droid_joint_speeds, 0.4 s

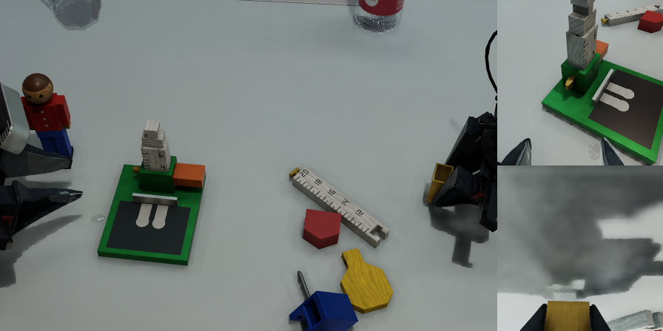R joints 2 123 90 -45 -27 109, 443 -210 24, 13 47 -88, -96 26 0, 27. L joints 6 110 50 10 59 48, 400 200 55, 41 -81 -41, -89 -45 1, 44. Camera -31 -29 623, 63 5 -77, 7 -100 0

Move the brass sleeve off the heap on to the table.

[-0.01, 0.03, -0.04, 0.10, -0.07, 0.01, 1.00, 0.00, 0.00, 0.00, 0.00, 0.00, 0.00, 0.48]
